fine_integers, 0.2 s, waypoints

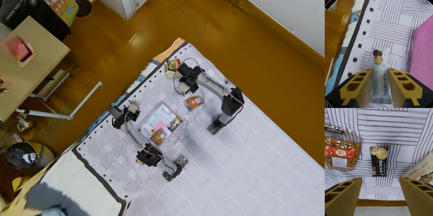R 354 -234 95, 0 0 -100, 100 6 0, 77. L 493 141 75, 15 -54 -83, -96 -29 1, 30. Camera 281 84 1085, 9 -8 -99, -70 -71 0
35378,-23388,9527,-21488,-22851,17,7735,49274,14092,7478,21697,-16113,6574,3031

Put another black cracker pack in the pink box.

35374,-23389,9528,-21493,-22858,13,7836,48983,13712,12253,24069,-13768,8199,2672
